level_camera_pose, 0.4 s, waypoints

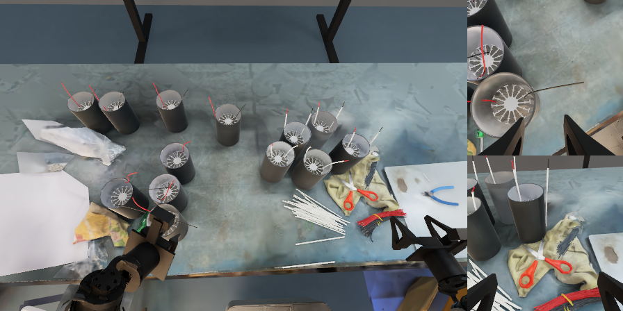R 476 594 109, -4 37 93, 100 3 3, 90. L -136 573 70, 27 80 54, 89 1 -46, 35. Camera 795, 2 90 44, 100 -3 0
R619649277496537593600503503090 L466643267527580554589501454035

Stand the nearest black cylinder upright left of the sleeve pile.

R619648278496537593600503503089 L465661275527582551588500453036
